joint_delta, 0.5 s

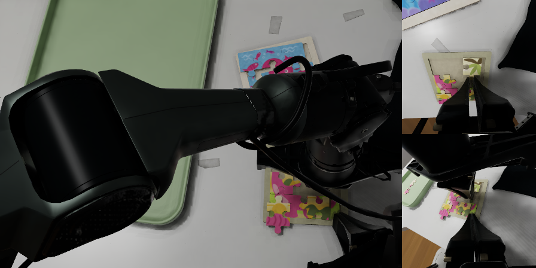R joints 87 126 -13 45 -64 41, 155 -68 15, 66 46 -59, 30 -88 -36, 0. L joints -58 129 -85 1 51 -59, 211 -48 17, -2 2 -100, -1 -100 -2, 6. Camera 1 0 709, 36 15 -92, 6 -99 -14

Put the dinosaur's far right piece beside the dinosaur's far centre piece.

R495491497499522487500 L507479504501498504495
